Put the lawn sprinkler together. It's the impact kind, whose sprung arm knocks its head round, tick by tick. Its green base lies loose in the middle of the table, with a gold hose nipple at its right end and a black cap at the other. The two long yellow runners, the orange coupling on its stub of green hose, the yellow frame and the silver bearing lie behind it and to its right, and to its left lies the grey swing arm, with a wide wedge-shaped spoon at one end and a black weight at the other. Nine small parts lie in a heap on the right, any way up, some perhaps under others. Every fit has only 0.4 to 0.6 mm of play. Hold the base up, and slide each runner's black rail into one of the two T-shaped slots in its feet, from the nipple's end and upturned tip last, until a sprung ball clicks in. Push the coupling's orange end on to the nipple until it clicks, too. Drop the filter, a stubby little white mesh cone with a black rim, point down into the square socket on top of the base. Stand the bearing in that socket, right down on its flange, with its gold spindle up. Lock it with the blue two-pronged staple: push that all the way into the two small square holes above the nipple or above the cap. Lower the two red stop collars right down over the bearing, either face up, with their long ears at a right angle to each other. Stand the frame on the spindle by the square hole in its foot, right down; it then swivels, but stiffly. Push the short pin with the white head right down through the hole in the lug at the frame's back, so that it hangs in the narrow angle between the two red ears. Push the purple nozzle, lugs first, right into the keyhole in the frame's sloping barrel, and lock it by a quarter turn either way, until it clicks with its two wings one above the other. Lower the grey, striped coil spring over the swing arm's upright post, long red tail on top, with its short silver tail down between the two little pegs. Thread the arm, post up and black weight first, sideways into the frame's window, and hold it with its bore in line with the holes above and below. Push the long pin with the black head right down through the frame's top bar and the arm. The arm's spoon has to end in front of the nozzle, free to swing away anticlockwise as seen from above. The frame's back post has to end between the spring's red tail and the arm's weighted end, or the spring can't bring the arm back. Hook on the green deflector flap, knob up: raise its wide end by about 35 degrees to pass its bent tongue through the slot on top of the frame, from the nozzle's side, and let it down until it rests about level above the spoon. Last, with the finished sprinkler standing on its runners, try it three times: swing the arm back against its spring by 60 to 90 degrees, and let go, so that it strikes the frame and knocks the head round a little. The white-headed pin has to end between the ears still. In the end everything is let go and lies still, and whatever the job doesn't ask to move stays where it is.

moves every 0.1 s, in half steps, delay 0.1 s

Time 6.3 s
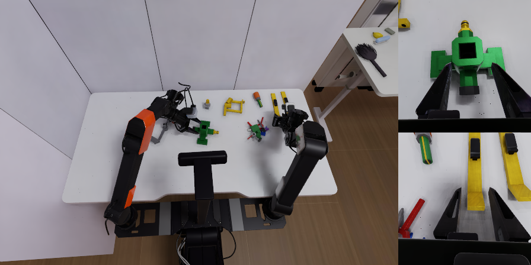C561 R611724404501551586600500498036 L508717378579559486482501402054

R498514535 L525526501500494500500
R498520535 L532530493
R495516530 L531520491
R496512522 L521514494
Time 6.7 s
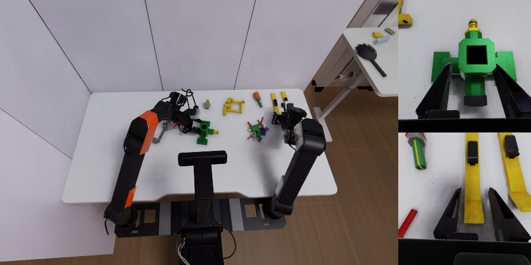C561 R612726408502550586600500497036 L513722379580559489486501401054

R495508512 L509508495
R495502507 L504504498
R496500505
R496498505
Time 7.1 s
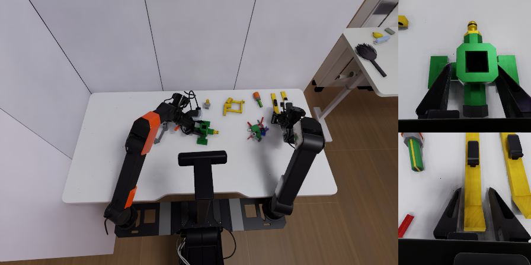C561 R612728410502551586600500497036 L514723379580559489486500401054

R496498505502500499464 L502500499499500498460
R496498505502500499464 L502500499499500498460
R496500505502500499478 L500500500500500500460
R496500502500498500479 L500500500500500500460
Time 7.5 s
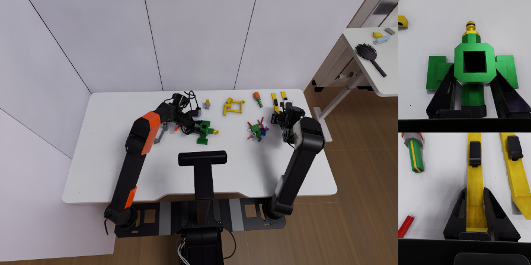C561 R611727410503550586600500497022 L514723378580559489486500401040

R498500501500500500479 L500500500500500500460
L500500500500500500460
R500480500 L500480500
R500462500 L500460500
R501448502 L500448500
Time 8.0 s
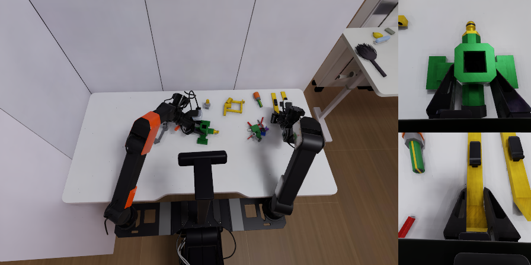C561 R611727410503551586600500497022 L514723378579560488486499401040

R501436502 L504436503
R502450504506500499490 L505446506506500495490
R504466503506500499490 L506464504506500495490
R504482503 L504476500504500495490
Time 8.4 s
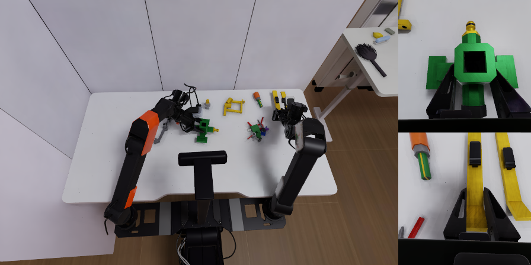C561 R611721410503552585600500497022 L514718378578561488487497401040

R503488501 L504476500504502494490
R503488501 L504474500504502494490
R504488500 L505474502504502494490
R503490501 L504480503504500495490
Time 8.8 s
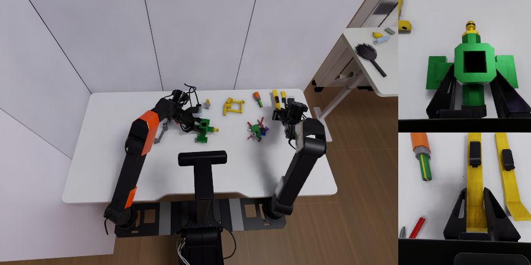C561 R611720410503552586600500497022 L514717378579561488487497401040

R501494502 L501486502
L500492500
hold
hold
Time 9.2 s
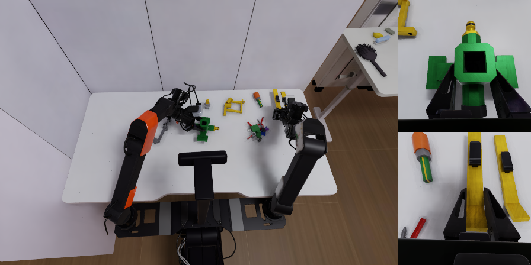C561 R611719410503551586600500497022 L514715378580560489487500401040

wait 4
R486480498496490497490 L497494472500508500490
R471460497494482496490 L497488445500518500490
R457424491495474494490 L497482428500522500490
R449404484494470492490 L497478428500520500490
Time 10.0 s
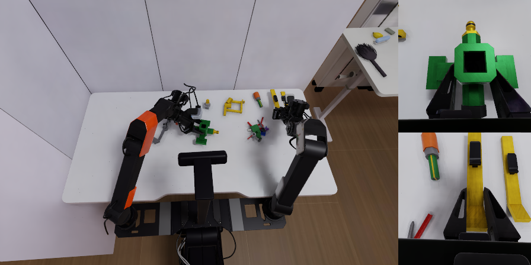C561 R608716409496555583600500505022 L513714372579560483480499402040

R434422473494462492490 L494488454498512501490
R427448463494458492490 L497494481
R419488452490452494490
R413506448488448495490
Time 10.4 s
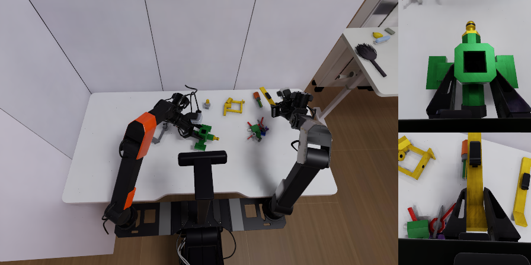C561 R595705404477560576595496532022 L513711365577559477473498404040

R412510442490446498490
R413508439493444499490
R415502431495446503490
R418498427496446505490
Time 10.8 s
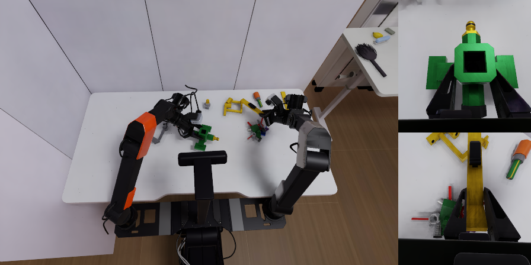C561 R579707392452565559576498565022 L513711365577559477473498404040

R420490422498446510490
R423488420499446512490
R436520432501456511490
R447552444499464512490
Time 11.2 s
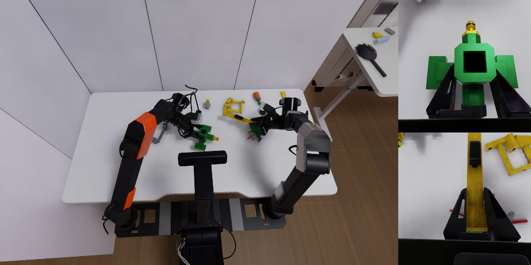C561 R564705378430560538547500588022 L513712365577559477473498404040

R456584441497470511490
R460596444495474512490
R467572458491484509490
R472544472491490505490
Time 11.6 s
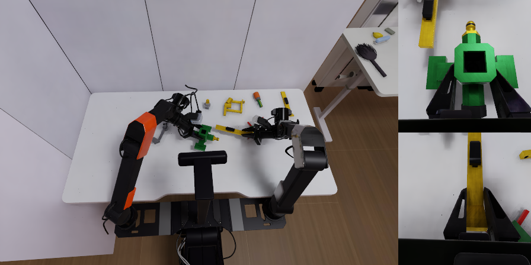C561 R556716369420554525530500595022 L513712365577559477473498404040

R482518487495494503490
R490510489
R496508493
R496508493
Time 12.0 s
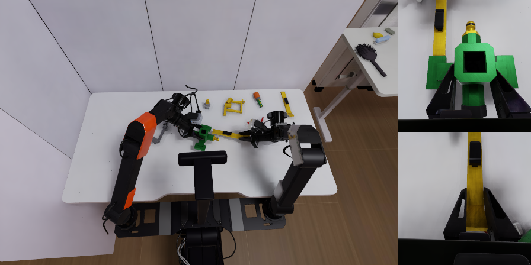C561 R553719368418553522527501596022 L513712365577559477473498404040

R496508493
R498508492
R499506494
R498504496
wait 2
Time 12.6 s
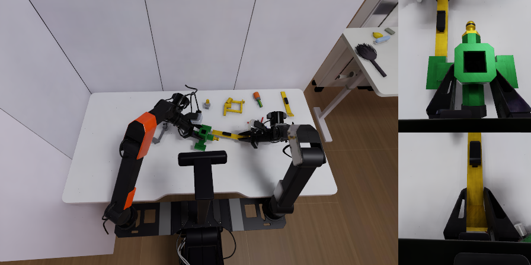C561 R553720367418553521526503596022 L513712365577559477473498404040

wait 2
R494498501500502500490
R485496501501504502490
R470498507
R462498508
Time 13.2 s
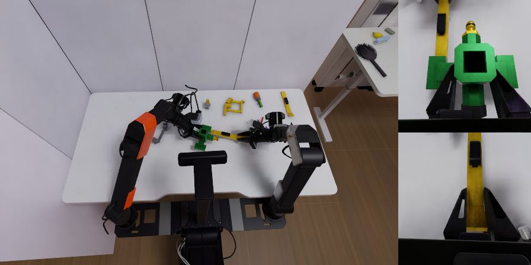C561 R551720367418553522528505596022 L513712365577559477473498404040

R462498508
R477500503
R482498505
R484498508
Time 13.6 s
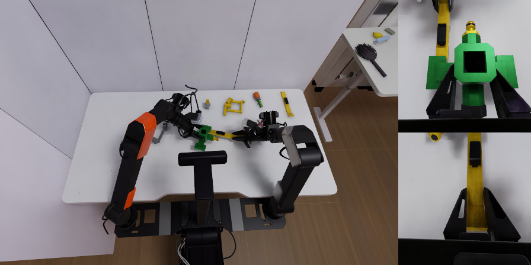C561 R545719368417552522528504596022 L513712365577559477473498404040

R482496509
R483494511504502500490
R486494512
R486496507
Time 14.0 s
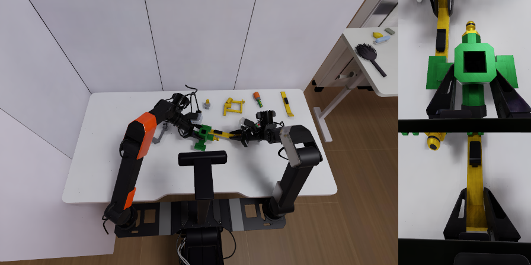C561 R542719369418552523528503596022 L513712365577559477473498404040

R485496506
R489498505
R496498505
R500498504
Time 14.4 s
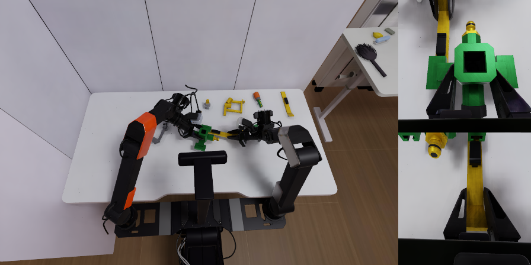C561 R540719369417552522528504596022 L513712365577559477473498404040

R501498506
R501498506
R501498506
R500496504
R500496504
R501498502
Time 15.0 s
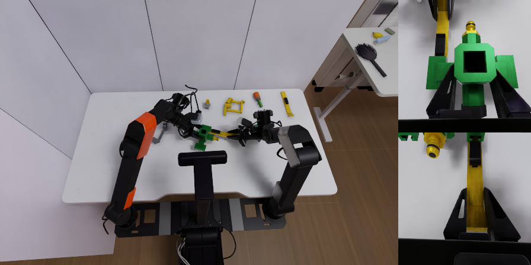C561 R540719370418552523528503596022 L513712365577559477473498404040

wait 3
R502502499498500501490
R503504496497500504490
R498504496
R493502495
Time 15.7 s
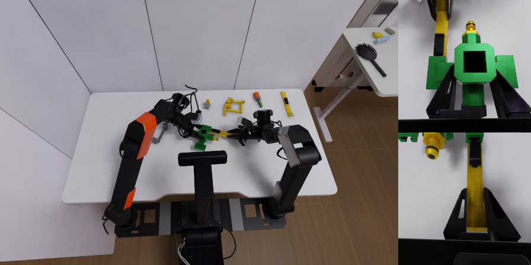C561 R540719370417551523529503596022 L513712365577559477473498404040

R493500499
R492500502501498502490
R490500503
R487500502
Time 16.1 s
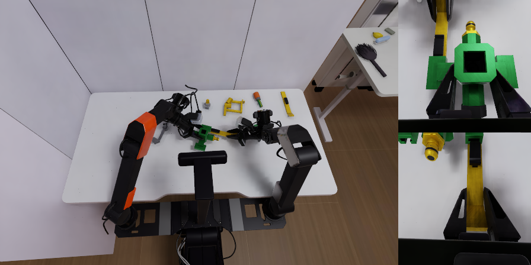C561 R539719371417551523529503596022 L513712365577559477473498404040

R487500502
R489500501
R494498501
hold
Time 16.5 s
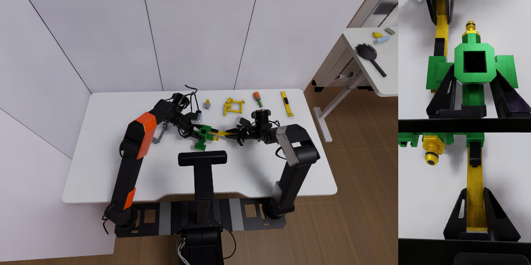C561 R538719371417550523528503596022 L513712365577560477473498404040

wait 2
R499500503
R500502504502496504490
R492502506
R483502506
R475500508
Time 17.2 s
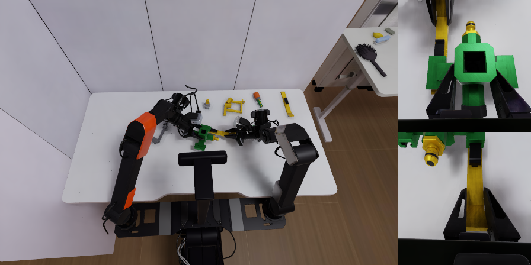C561 R536719372416549522527504596022 L512712365577560478473498404040

R471498508 L503498496
R471498508 L503498496
R472498507 L503500496
R478500505 L503500496
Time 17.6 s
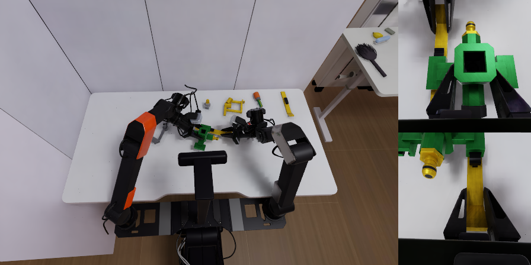C561 R532719373416549522527504596022 L513712365577560478473498404040

R482500505 L503500496
R482500505
R482498505
R487498505
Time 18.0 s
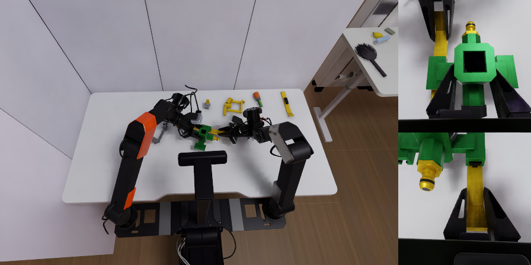C561 R529719374416549522527504596022 L513712365577560477473498404040

R487498505
R485500506
R487498505
R490498503 L501496497
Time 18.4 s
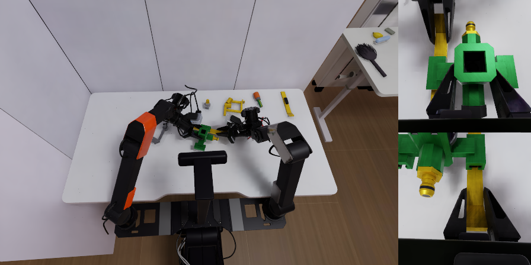C561 R527719374416549522527504596022 L512712365577560478474498404040

R492496502 L504496495
R492496502 L504496495
R492496502 L503496496
R492498502 L503498496
R494498501 L504498495
R495498503 L505498497
R495498503 L505498497
R495498503 L505498497
R495498503 L505498497
R495496503 L505498497
R495496503 L505498497
R495498503 L505498497
R495498503501498502516 L505498497
R495496503501498502516 L505496497
R496498502502498499514 L505498497
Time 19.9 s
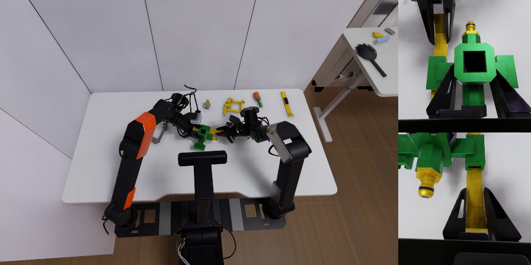C561 R526719375415549521526503596029 L513712364577559477473498404040

R504506498 L494504510
R504504498 L490504512
R504504498 L492502511
R504502498 L495502507
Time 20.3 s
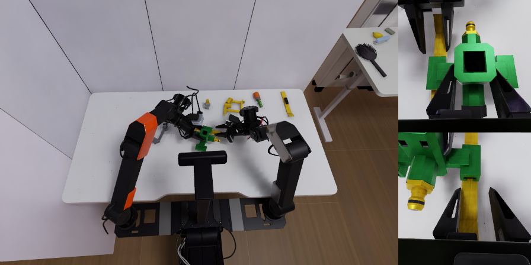C561 R526718375415548521526503597037 L514711363577559476472498404040

L496502506
L497502504
R515494494
R529488490
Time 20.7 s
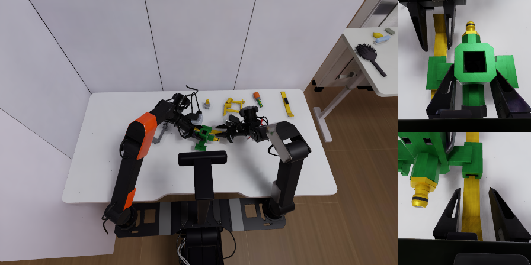C561 R526719375415549521526503597037 L514712364577559477472498404040

R544472493
R554460495501504502500
R568444515498518496500
R577432532497528490500
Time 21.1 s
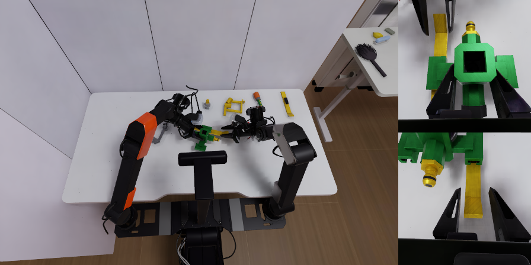C561 R534716373416551520527506596037 L513712364577559477472498404040

R591438541497536486500
R599454539495540487500
R609480532492542484500
R614496529489544483500
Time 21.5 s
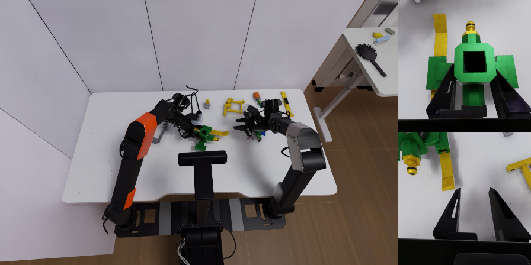C561 R551708379428560535548507587037 L513712364577559477472498404040

R618502520487544484500
R619502513487544484500
R620500502487546484500
R619498495487546484500
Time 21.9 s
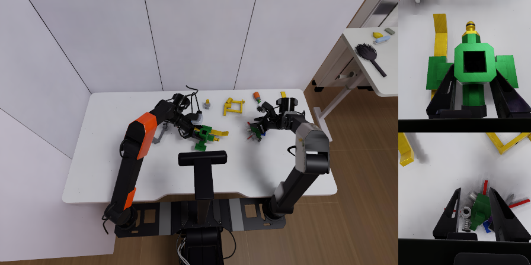C561 R572710382449572546572507569037 L513712364577559477472498404040

R616498485486544485500
R615498479486542485500
R605524473486540487500
R593546470487536488500
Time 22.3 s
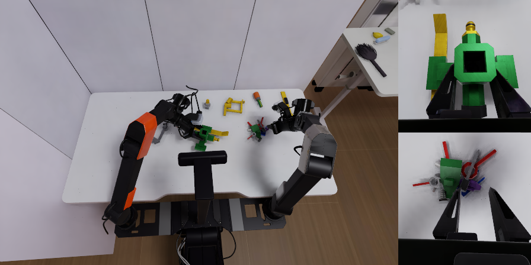C561 R594712379471582549589504546037 L513712364577559477472498404040

R570556466485528492500
R552550471488522495500
R528530484495514498500
R511514490496506502500
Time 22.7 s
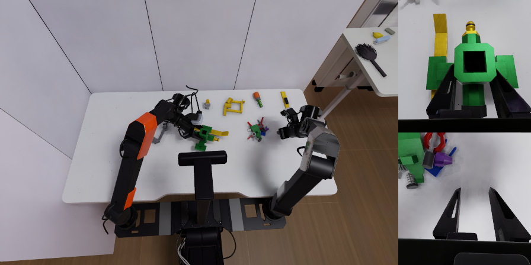C561 R606719374485587547595500530037 L513712364577559477472498404040

R503502496
hold
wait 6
R511484526509504500500
R524468551518510500500
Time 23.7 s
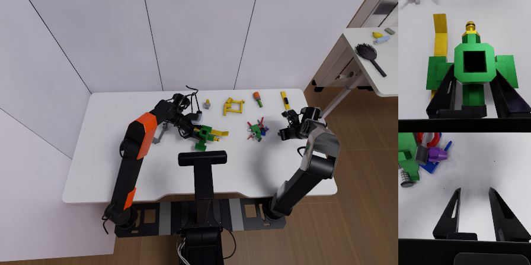C561 R607720374486587547596501528037 L513712364577559477472498404040

R539446577528516502500
R547436588533518503500
R552454588533518503500
R552480584531516504500
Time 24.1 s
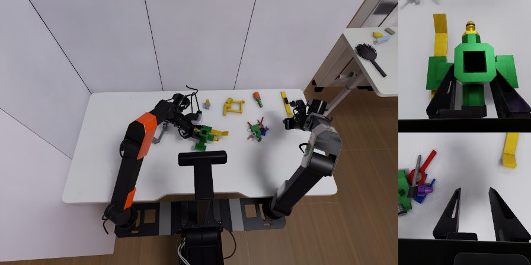C561 R614710388490576564599498517037 L513712364577559477472498404040

R550536576530514505500
R550578571532514506500
R538602543525514510500
R530604523519512511500
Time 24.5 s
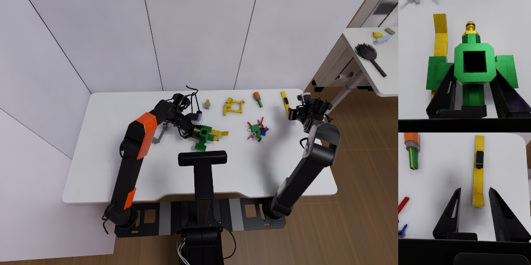C561 R624713404497556583600497506037 L513712364577559477472498404040

R515568508508506507500
R504538498
R499514498
hold
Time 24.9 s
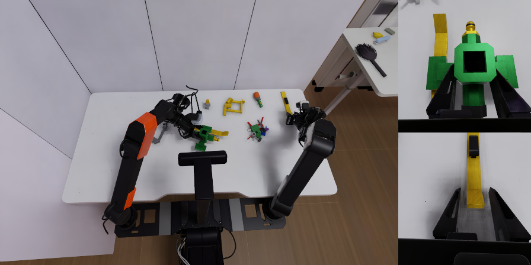C561 R627724406498552586600501502037 L513712364577559477472498404040

hold
R498496501
hold
R498498514502498499500
R498500528503498496500
R496508536
R492520538
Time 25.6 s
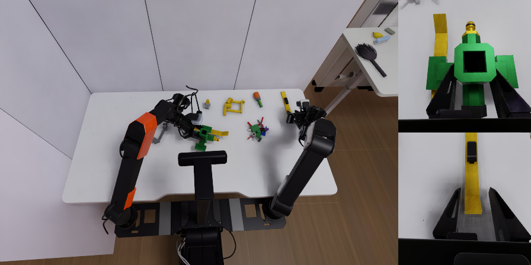C561 R628723409498550587600500502037 L513712364577559477472498404040

R493522530
R496520522
R497512511
R495506507
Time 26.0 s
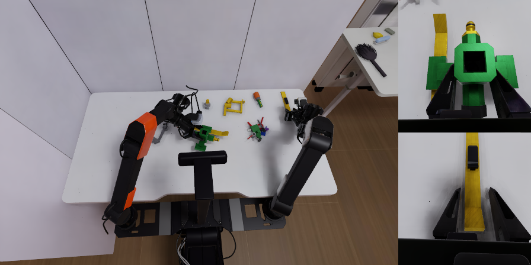C561 R628726413498550586600500502037 L513712364577559477472498404040

R496502505
R496502505
R497502504502498499463
R496502505502498499463
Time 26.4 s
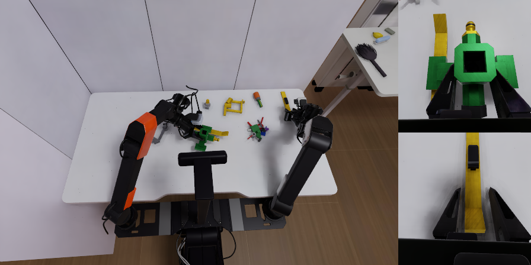C561 R628726414498550587600500502031 L513712364577559477472498404040

R496504502500500500477
R496502500498500501480
R496502500498498501480
R498500501500498500480
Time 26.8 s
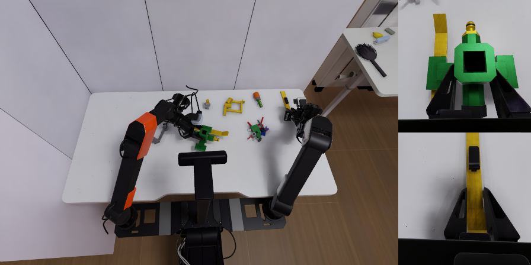C561 R627726414498550587600499503021 L513712364577559477472498404040

R502480499
R504460498
R503450496
R504436500
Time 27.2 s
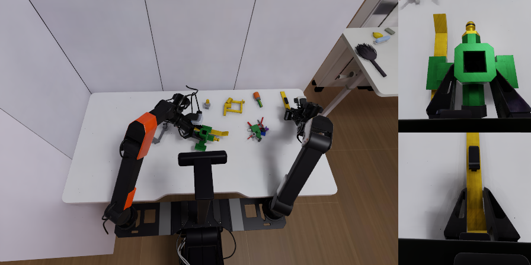C561 R627725414497552585600501503021 L513712364577559477472498404040

R504448503507500496490
R505462504507500496490
R504480500
R504486500
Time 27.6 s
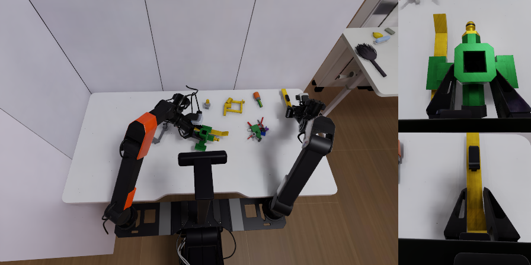C561 R627720414497552585600501503021 L513712364577559477472498404040

R505484502
R504484500
R504488500
R504492500
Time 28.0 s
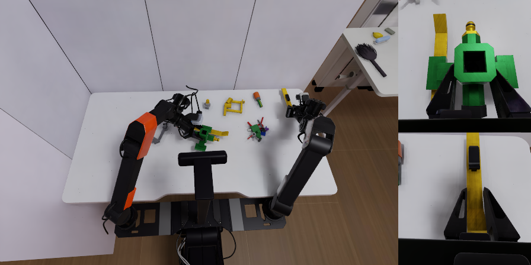C561 R627719414497551586600501503021 L513712364577559477472498404040

R503496501
hold
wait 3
R482486482500496500490
R466470464497492499490
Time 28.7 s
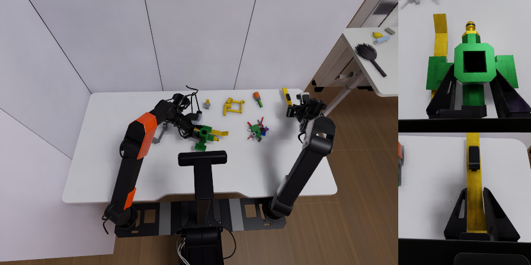C561 R627718414497551586600500503021 L513712364577559477472498404040

R447448440497488499490
R435430426499484498490
R423428420499480498490
R416434419499476498490
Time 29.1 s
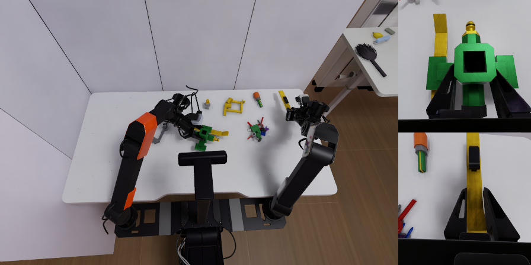C561 R618710402490553584599500511021 L513712364577559477472498404040

R402454427498468496490
R393470431496462497490
R388480431497458499490
R391484428497458499490
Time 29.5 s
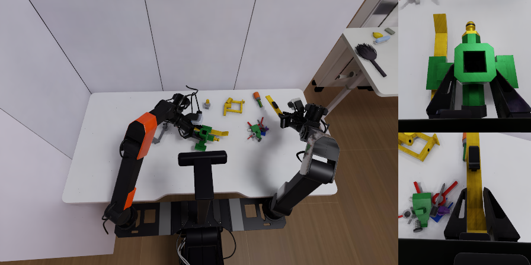C561 R601702389473556579594499533021 L513712364577559477472498404040

R395486423496458500490
R397486418496458502490
R409496410498456501490
R416508402497456499490
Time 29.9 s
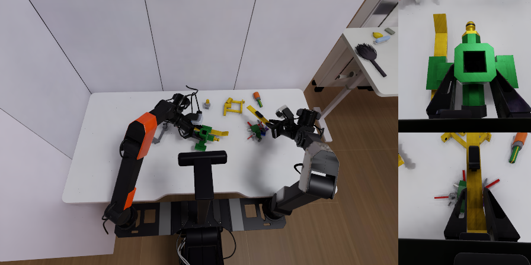C561 R580700372449557565578499562021 L513712364577559477472498404040

R424518395496458500490
R426518392496456502490
R433516386496456506490
R437514386497456508490
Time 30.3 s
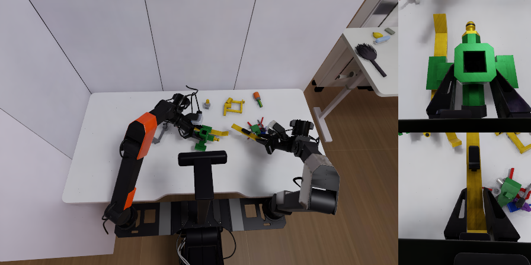C561 R568702355434557549559500580021 L513712364577559477472498404040

R439532417497462508490
R441548447496468506490
R434574476496474505490
R426592491493476504490
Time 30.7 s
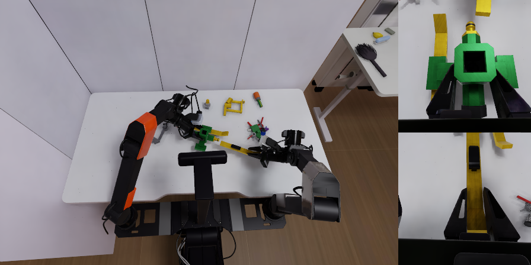C561 R557707343422553534539499592021 L513712364577559477472498404040

R434576489492480502490
R447550484487486502490
R471524488491492500490
R487516488495496498490
